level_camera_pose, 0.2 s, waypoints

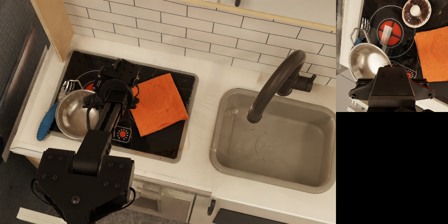R -116 815 325, -31 95 -4, 94 32 11, 6. Camera 872, 0 93 37, 100 0 0
R471704331469595496594532511006

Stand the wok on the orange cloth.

R471703331469595497594531511000
